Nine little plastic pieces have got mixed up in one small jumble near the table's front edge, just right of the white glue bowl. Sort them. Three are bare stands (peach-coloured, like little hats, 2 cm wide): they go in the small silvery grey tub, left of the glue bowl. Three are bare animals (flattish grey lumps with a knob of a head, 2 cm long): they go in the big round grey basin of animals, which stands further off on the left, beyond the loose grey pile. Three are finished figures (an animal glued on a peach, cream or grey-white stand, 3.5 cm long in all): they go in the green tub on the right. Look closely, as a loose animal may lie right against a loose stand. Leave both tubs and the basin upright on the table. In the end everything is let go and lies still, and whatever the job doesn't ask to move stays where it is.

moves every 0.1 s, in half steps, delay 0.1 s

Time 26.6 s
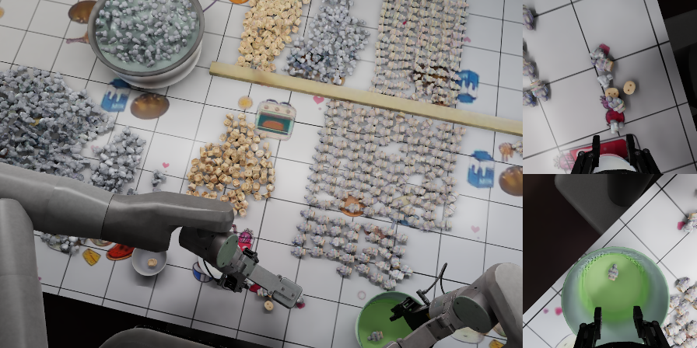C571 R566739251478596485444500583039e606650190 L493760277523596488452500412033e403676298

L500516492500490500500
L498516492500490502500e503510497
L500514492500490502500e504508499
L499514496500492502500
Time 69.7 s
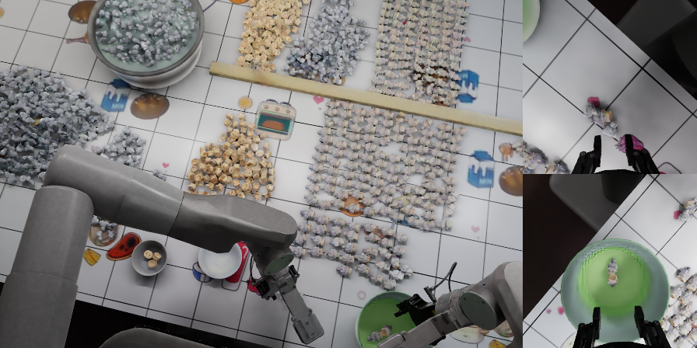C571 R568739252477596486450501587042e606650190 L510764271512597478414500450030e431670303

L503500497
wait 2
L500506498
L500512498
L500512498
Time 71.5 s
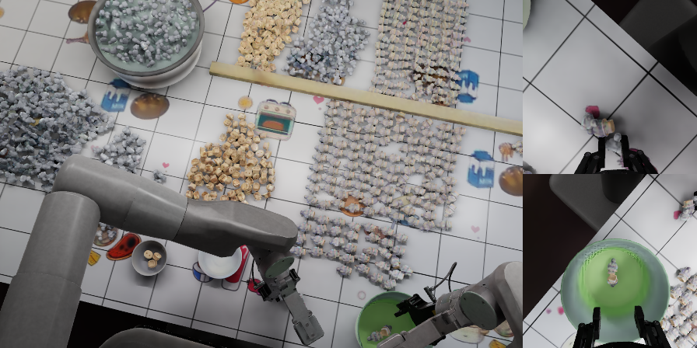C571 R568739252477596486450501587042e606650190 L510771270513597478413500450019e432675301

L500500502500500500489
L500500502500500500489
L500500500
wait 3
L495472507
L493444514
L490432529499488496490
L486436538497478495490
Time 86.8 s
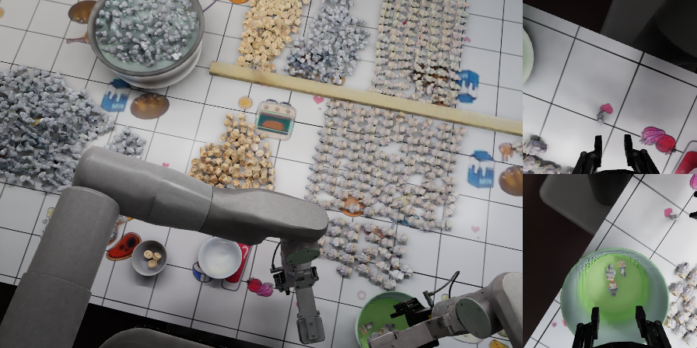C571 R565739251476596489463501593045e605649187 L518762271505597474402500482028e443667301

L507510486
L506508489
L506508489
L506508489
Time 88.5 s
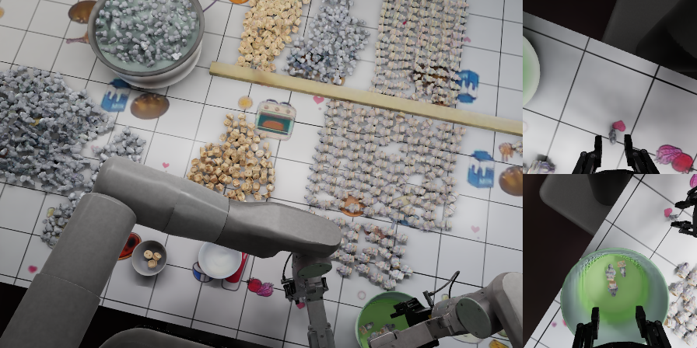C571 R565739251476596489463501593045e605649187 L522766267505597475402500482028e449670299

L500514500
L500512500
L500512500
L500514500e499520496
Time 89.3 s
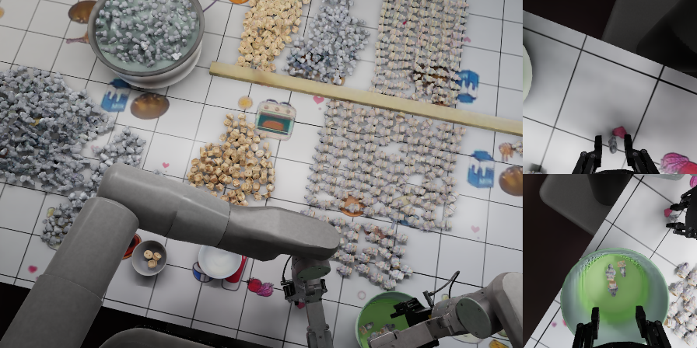C571 R565739251476596489463501593045e605649187 L522771267505597475402500483028e449675298

L500502502500500500479
L498500500500500500488
hold
hold
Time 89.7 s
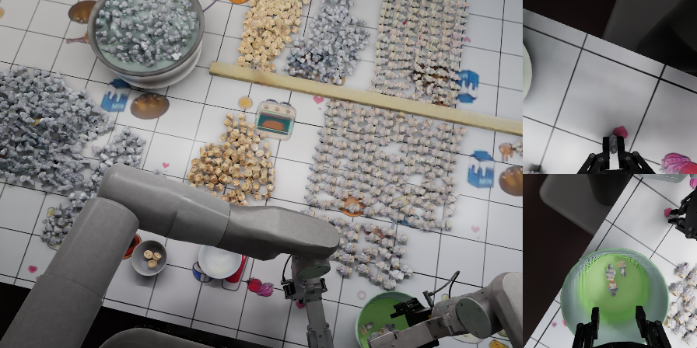C571 R565739251476596489463501593045e605649187 L522771267505597475402500483009e448674298

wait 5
L497472507
L493444514
L487426534498486498500
L479422545496472499500
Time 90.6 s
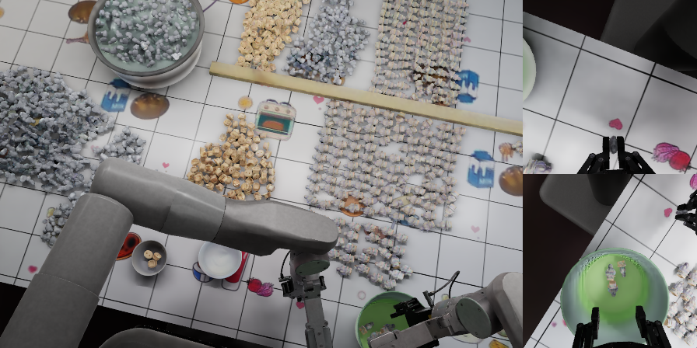C571 R565739251476596489463501593045e605649187 L520762269505596473402500480009e444670300

L470426560495466497500
L469428562493464497500
L467440565493464497500
L469446562495466495500e432462509
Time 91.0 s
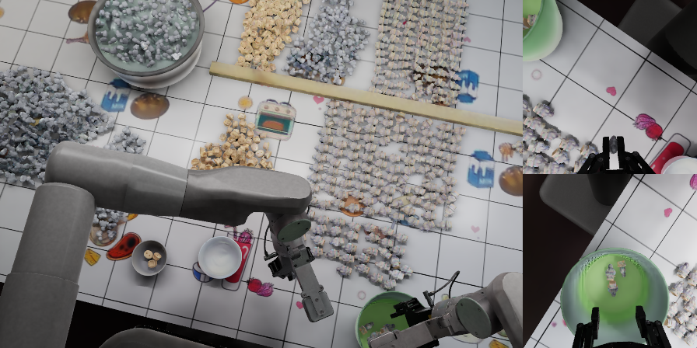C571 R565739251476596489463501593045e605649187 L514749281513595471410499456009e430664303

L468456558495470495500e438462505
L469464562498472498500
L468474560498472498500
L468478560497472497500
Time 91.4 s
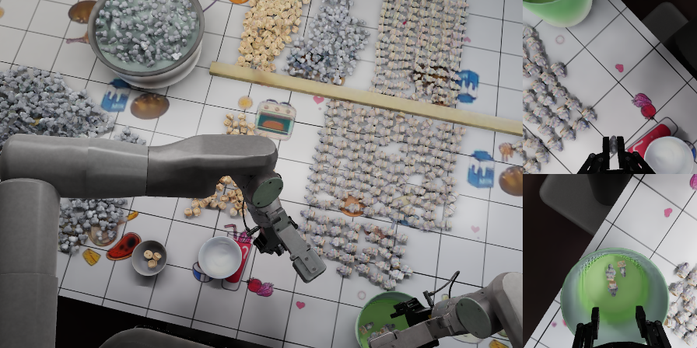C571 R565739251476596489463501593045e605649187 L508741293522593472421499438009e418659304

L464486561497470495500
L464492561497470495500
L464496561495472495500
L464498561495472495500e457496489
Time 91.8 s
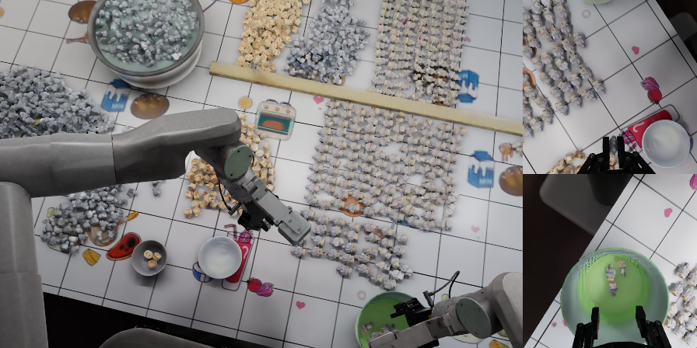C571 R565739251476596489463501593045e605649187 L501739304530592474435500424009e407659302

L463498563497470495500e459496489
L459500564497472497500
L461498564497470497500
L463498563497470497500
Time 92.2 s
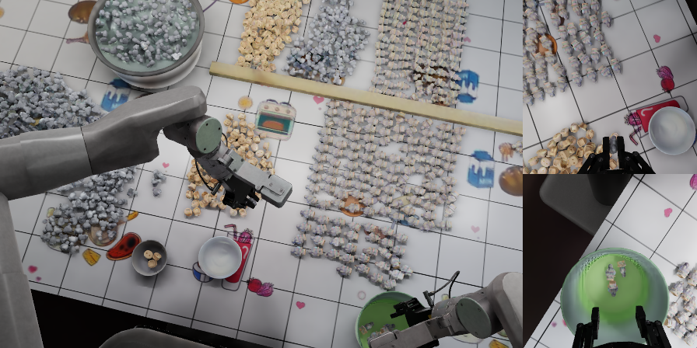C571 R565739251476596489463501593045e605649187 L494739315537590478449500414009e400659300

L463500563499472494500
L461500564499472494500
L460500562497470495500
L461500564497470495500
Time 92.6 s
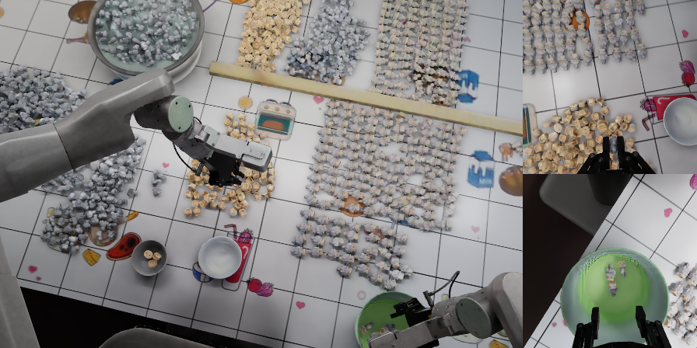C571 R565739251476596489463501593045e605649187 L486738329545588486470500405009e392660297

L461500564499470494500
L460500562499470494500
L460500562499472496500
L460502562499472496500
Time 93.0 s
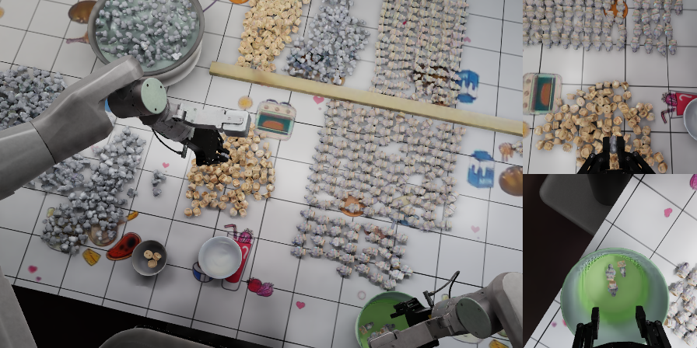C571 R565739251476596489463501593045e605649187 L479738340550586493487500401009e388662294

L460500562499470494500e483518487
L458502562499470494500e483520487
L458502562501472494500
L460502562501472494500
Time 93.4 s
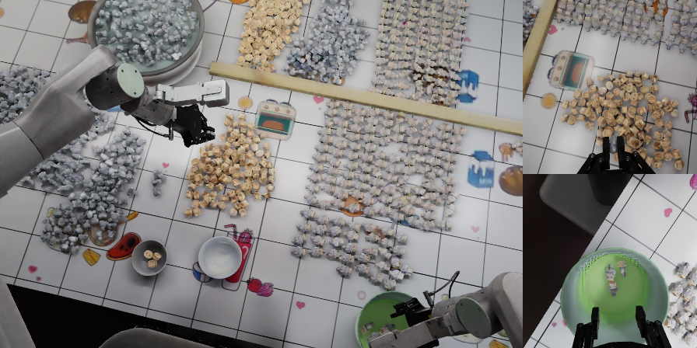C571 R565739251476596489463501593045e605649187 L472738352554584504507500400009e385664292

L460500560501470494500
L458502560501470496500
L458502560501472496500
L460500560501472494500
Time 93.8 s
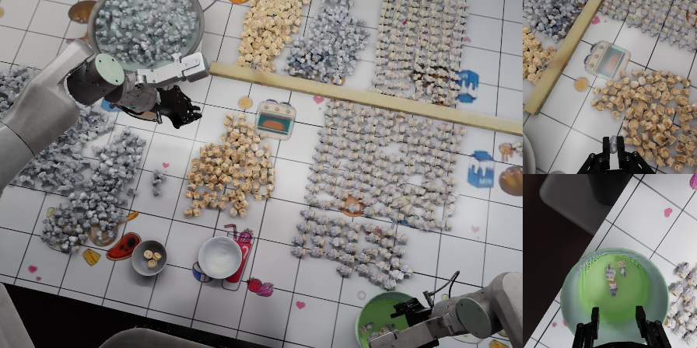C571 R565739251476596489463501593045e605649187 L464738364556582516527501404009e384666291

L458500562501472494500
L458502560501472496500
L460502560501470496500
L466502559501472496500
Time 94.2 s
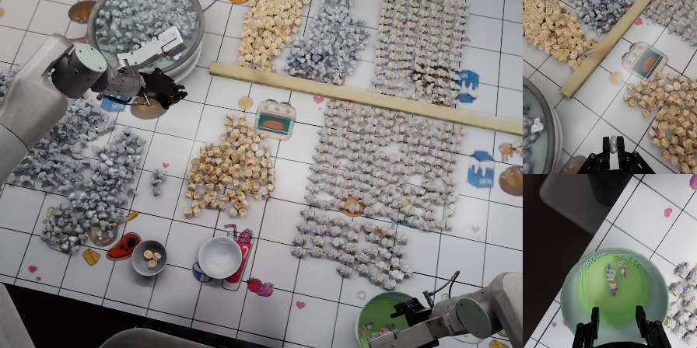C571 R565739251476596489463501593045e605649187 L456737377554579528546500411009e384667291

L464502559503472495500
L464502559503472495500
L464504559503472495500
L464504559503472495500
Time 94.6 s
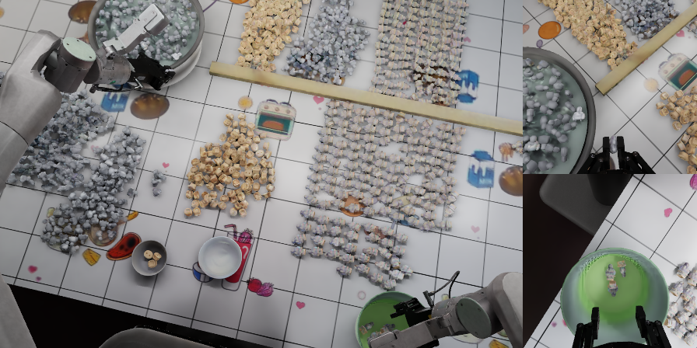C571 R565739251476596489463501593045e605649187 L447737391549576542565501424009e387670292

L465512557501478496500
L467518556502484498500e543520519
L474526549500492498500
L482530541
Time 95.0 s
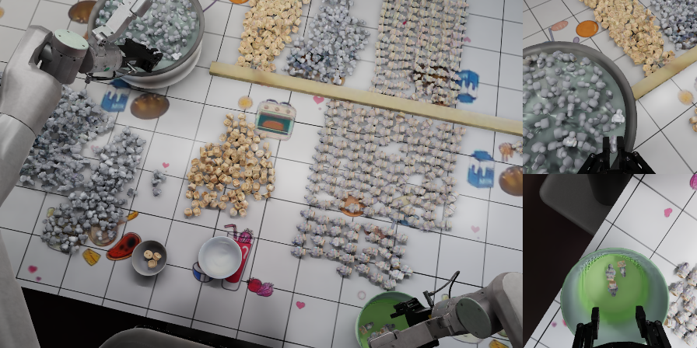C571 R565739251476596489463501593045e605649187 L440740402546574549573500431009e393672295

L487522523500498500509
L496506509500498502509
L500502500500500500507
hold
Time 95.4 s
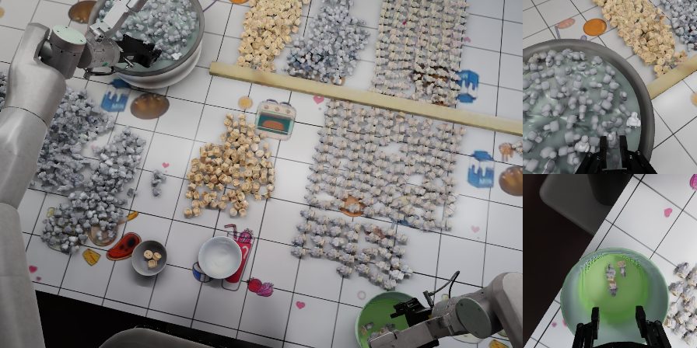C571 R565739251476596489463501593045e605649187 L439742405545574549573500432017e398673297

hold
hold
hold
L508474490
L514448481
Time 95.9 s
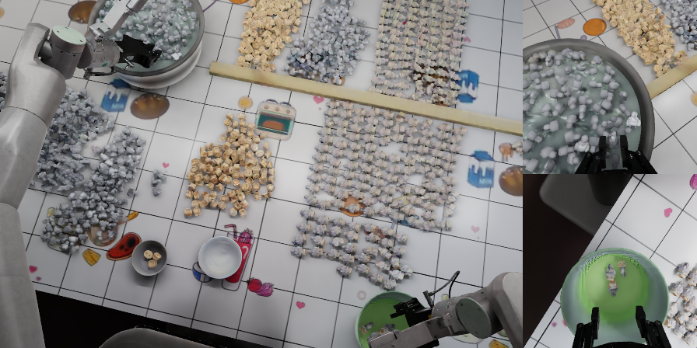C571 R565739251476596489463501593045e605649187 L439742404545575549573500432017e396672296

L517422476502500500528
L517416474502500500528
L511446485502502500518
L503478497
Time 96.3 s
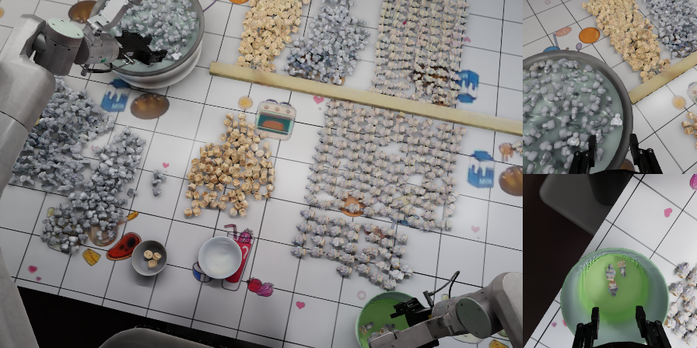C571 R565739251476596489463501593045e605649187 L442728400545574549573500432044e389669294

hold
hold
hold
hold
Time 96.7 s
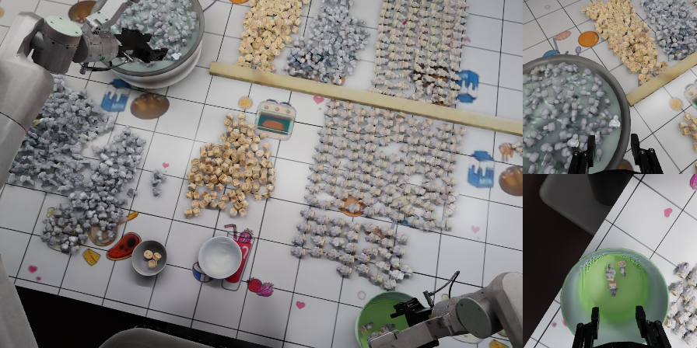C571 R565739251476596489463501593045e605649187 L442728400545574549573500432045e388669293

hold
hold
hold
hold
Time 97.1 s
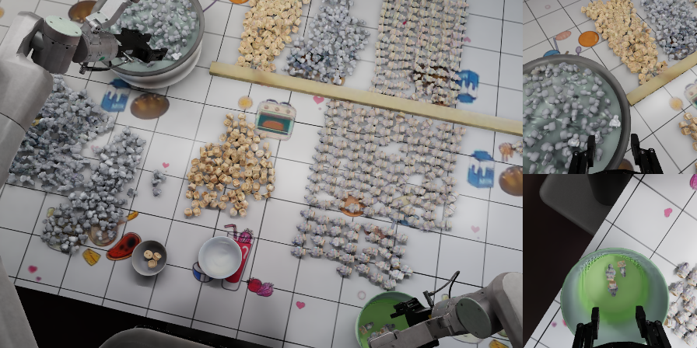C571 R565739251476596489463501593045e605649187 L442728400545575549573500432045e388669293

hold
hold
hold
hold
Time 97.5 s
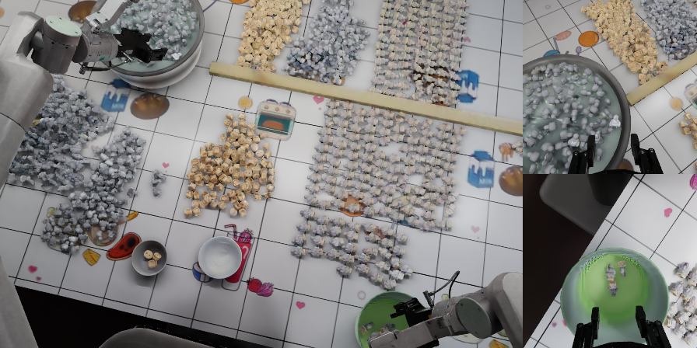C571 R565739251476596489463501593045e605649187 L442728400545575549573500432045e388669293

done
